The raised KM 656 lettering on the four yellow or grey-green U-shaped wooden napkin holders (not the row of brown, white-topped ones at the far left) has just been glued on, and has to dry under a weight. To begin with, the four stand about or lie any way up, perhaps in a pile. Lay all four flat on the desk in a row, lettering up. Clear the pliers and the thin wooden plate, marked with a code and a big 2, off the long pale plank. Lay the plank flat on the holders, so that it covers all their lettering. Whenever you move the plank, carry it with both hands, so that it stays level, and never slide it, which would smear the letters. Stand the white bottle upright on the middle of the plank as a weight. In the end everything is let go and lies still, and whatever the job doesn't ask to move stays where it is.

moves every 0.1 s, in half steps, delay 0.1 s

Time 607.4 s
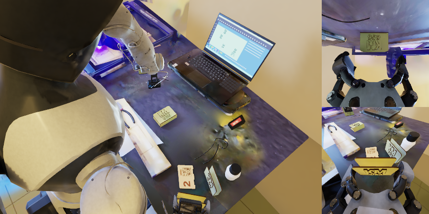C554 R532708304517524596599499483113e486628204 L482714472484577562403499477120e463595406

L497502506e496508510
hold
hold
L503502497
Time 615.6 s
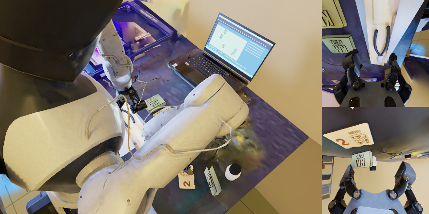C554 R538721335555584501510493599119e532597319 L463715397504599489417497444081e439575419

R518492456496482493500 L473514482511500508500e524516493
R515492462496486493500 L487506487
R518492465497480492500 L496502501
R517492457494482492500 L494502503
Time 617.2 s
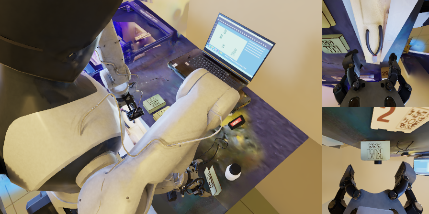C554 R547717316563576516476500597119e528596324 L458717394500600495417497444081e443576417

Re493500507
Re493498507
hold
hold
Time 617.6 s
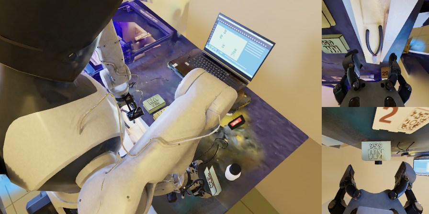C554 R547718315563576516476500597119e527597325 L458717394500600495417497444081e444577417

hold
R513512504 L501514501
R524524507 L503528503499502501500
R533534510 L501540501
R538540510 L501546501
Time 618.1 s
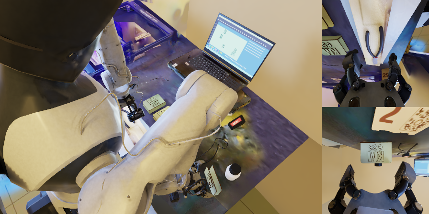C554 R550721316563576516476500597119e528599325 L459720395499600495417497444081e446580417

R534534508 L500540500
R527526504 L500530500
R514516503 L500516500e500518511
R507506501 L500508500e496510510
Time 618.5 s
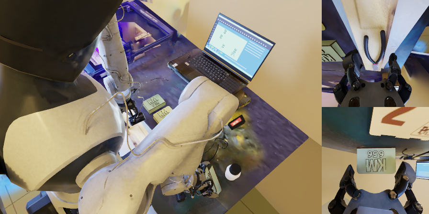C554 R556727318563576516476500597119e530603325 L459727395499600495417496445081e449586418

R501504501500500500479 L501504499499500499460
R501504501500500500479 L503502500499500499460
R501494501500500500486e506492491 L501494501500500500472
R500486500500500500488e506484489 L500486503500500500487
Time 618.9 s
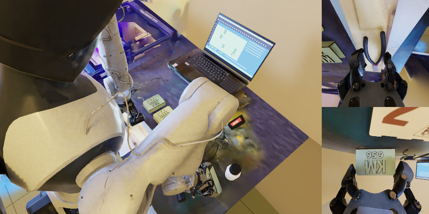C554 R557727318564576516476500597111e530602324 L459728394499600494417496445053e448587419

R500452503500500500488 L501450501500500500487
R501420504500500500488 L500420500500500500487
R503442506 L507444501
R504478504 L507480501
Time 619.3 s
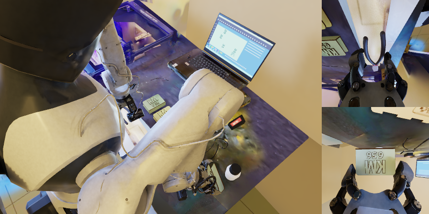C554 R556718317563576515476501597111e529594321 L458719395499600494417496445053e444579418

hold
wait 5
R494502509504504510490 L503500520
R489504517507510518490 L506502540
R490502527510516524490 L512502559
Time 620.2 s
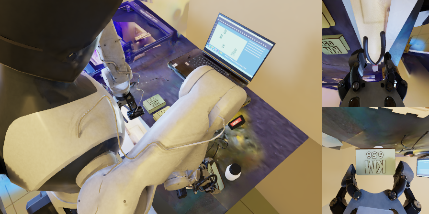C554 R555717318560579515478498598111e529589319 L459717397499600494416495446053e442577418

R489502534514518528490 L512502568
R490500538516520530490 L514502573
R490500535514520528490 L514502573
R492500537514520528490 L513502572e473508524
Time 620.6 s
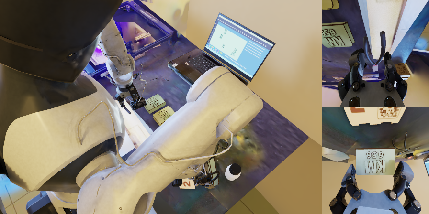C554 R551719323545588515491488599111e531582310 L461717408499600494416495446053e439577420

R490502535513520530490 L512502573500498497490e473510524
R492500537514520528490 L512504571
R490500538514518528490 L510506572
R490502535513518530490e525506449 L510508572
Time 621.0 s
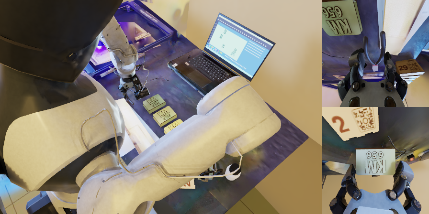C554 R547719331527595518509479597111e535579301 L463718422500600493416496445053e434578424

R490502535513520530490e527512450 L510508572
R489504534516522530490 L510516569
R486506534514520531490 L510522566e492536523
R486506531511520531490 L506538554500496500490e497548525
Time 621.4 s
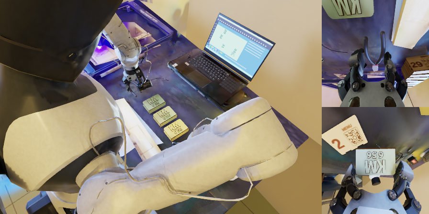C554 R543719339505597525530474592111e540582290 L466720437500600493416496445053e434583427

R489504534513520530490 L507554541
R487506533513518530490 L502558518
R487506533513518530490 L499554504
R487506533511520531490 L501532499
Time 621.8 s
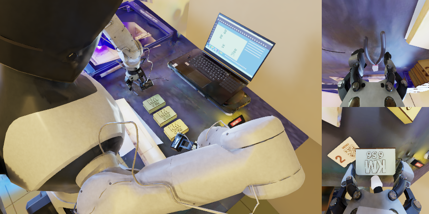C554 R539719346488593535548475584111e544587285 L466730444500600493418496443053e435592431

R487506533511520531490 L500514500
R489506531513520530490e520544474 L504504501500502500516
R487508530511520531490e520548474 L503500500500502500516
R486508531513520532490 L500482494499502499540
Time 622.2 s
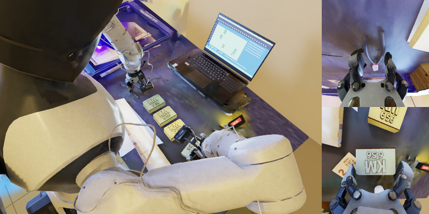C554 R536719353475586544563480575111e547593281 L466733444500600493418496444056e436595431

R485506533514520531490 L497466489497502497537
R485508530511520531490 L487472476491500494524
R486510528511518531490 L480484463486500492507
R489524528509514525490 L474492458484500490500e448492519
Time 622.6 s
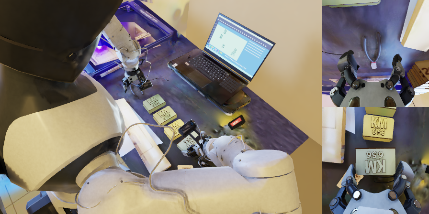C554 R533719360463574556576490564111e550602278 L466728441502599490417496444102e433591431

R489538526506512520490 L476492456484500490500e445496519
R492548514504506510490 L479492453483500489500
R494554503e503550508 L480490455483500489500
R496536499 L477490458483500489500
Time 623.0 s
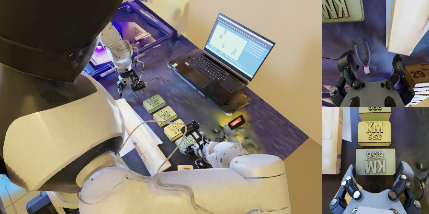C554 R532725365458565563582498557111e551612281 L461726430510597477416496445102e422589435

R497514500 L477492458483500489500
R501502501499500499514 L476492456484500490500
R503500500499500499510 L476492456484500490500
R497470500500500500507 L477492458484500490500
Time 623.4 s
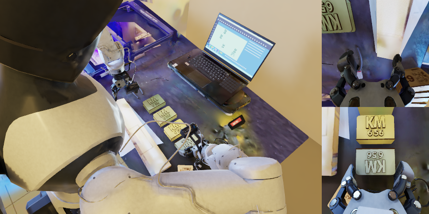C554 R531729364458565563582498557112e551616281 L457724422517593467416496446102e415589436

R490442496 L477492458484500490500
R469454486496502496500 L476492456483500489500e453512507
R449482475491502494500 L476492456483500489500e452514506
R433496468490500496500e498492470 L486496475490500496500
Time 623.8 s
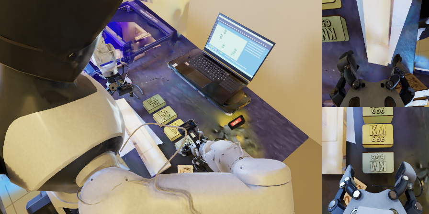C554 R527721363460567562583497556119e551609277 L452722411525586455415497447102e406590438

R438500469490502496500e498498470 L496498493
R435498472490502496500
R433498471490502496500
R433500468490502496500
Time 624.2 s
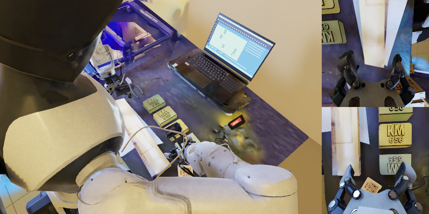C554 R515722357464573558584498555119e551608273 L451721409525584452415496447102e403591438

R433502468489500494500
R459500479494498497500e501508493
R463500483496500499500e501512490
R463502480493504496500
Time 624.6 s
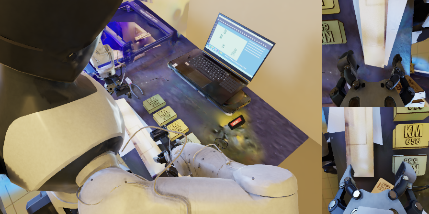C554 R505722352466577554584498555119e551607273 L451721409525584452415496448102e403591438

R453502479493500499500
R470502487
R477502489496498499500
R480502489
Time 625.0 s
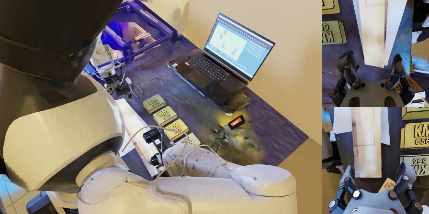C554 R499722349469580552585498553119e551609273 L451721409525584452415496448102e404591438

R476500487496500499500
R482502490
R483502492
R487502493497500500500
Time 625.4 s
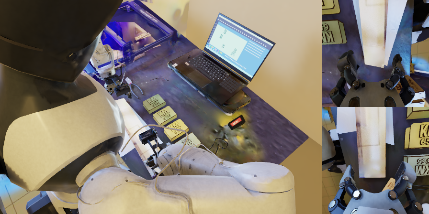C554 R495723348471581551585497553119e551609275 L451721409525584452415496448102e404591438

R489502492
R487502493497500500500
R487502493
R489500494496498499500
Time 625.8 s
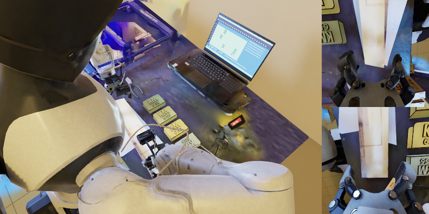C554 R494723347471581550585498552119e551610276 L451721409525584452415496448102e404591438

R493502496
R497500497e501508493
Re501508490
hold
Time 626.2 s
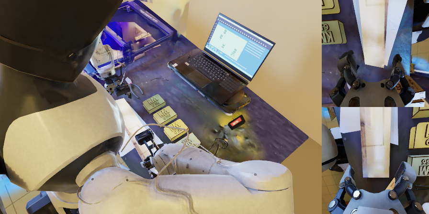C554 R493723346471582549585498553119e551610276 L451721409525584452415496448102e404591438

hold
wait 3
R497514506 L506514494
R496528513 L510528487
R492538520 L513540482501500499500
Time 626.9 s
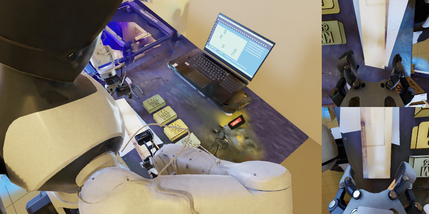C554 R492725346471583548585498553119e551612277 L452723409525584452415496447102e405592438

R489544523 L514548477
R489536520 L510540479
R492528514e499532513 L507532484
R496514510501500501472e499520501 L504518493500500500468
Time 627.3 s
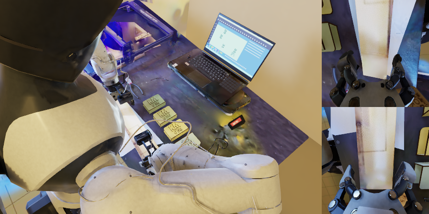C554 R490732350471583548584498553119e551618283 L455731405526584453415497447102e410599440

R499506504501500501472 L501506496500500500468
R501500501501500501482 L501500499500500500480
R501500501500502500487 L500500500500500500486
R501500501500502500487 L500500500500500500486
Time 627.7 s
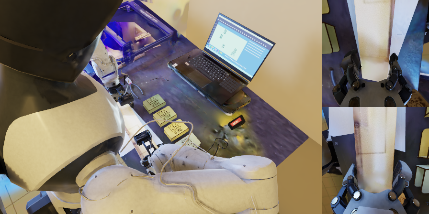C554 R490733351471582549584498554105e551620283 L455732404526584453415497447085e411600440

R501500501500502500487 L501500499500500500486
R501494501 L501494499
R501488501 L500488500
R503472503 L500472500
R503458503 L503460500
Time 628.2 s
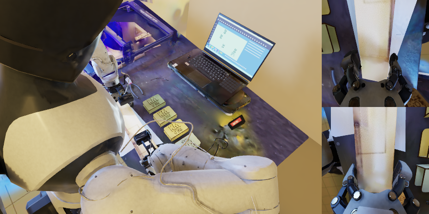C554 R489732351470582549585499553105e551619283 L455731404525584453415496448085e410599440

R504452504 L503454500
R506452506 L503454503e460470495
R506470506 L503472503e469484497
R506488506 L504490501
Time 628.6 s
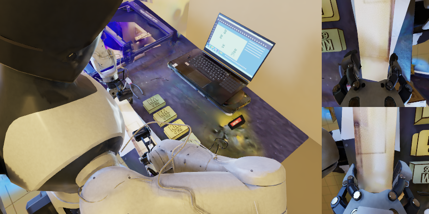C554 R489724350470582548585499553105e551614280 L455723404525584453415496448085e406593439

R503496503
R503496503
R503498503
R503498503
R503498503
R503498503
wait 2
R513494510 L510494504
R524488515500498500490 L520488508500498500490
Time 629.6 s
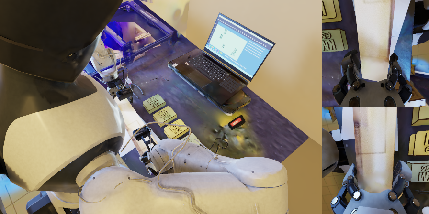C554 R490723351471582549585499553105e551613279 L455722404526584453415497448085e404593439

R547486524 L540486517
R560486528 L555486521499498499490
R567490529501498499490 L562490522
R567494529 L562494522
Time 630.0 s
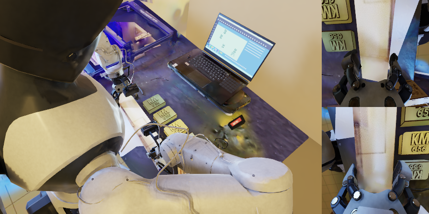C554 R499720355469582548584499555105e551610277 L463720408527584453416496446085e408592438

R567496529e500504486 L562496522500498500490
R565498528e501510487 L561498521e531516500
R565502528501498499490 L561500521e530520501
R565502528 L561502521499498499490
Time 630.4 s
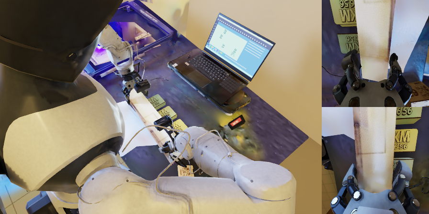C554 R511719361469582548583499556105e551610275 L475719413527584453417496445085e415594438

R565502528 L561500521
R564502527499498499490 L561500521
R558510524 L554508520
R550520521e501524513 L547516515500500500490
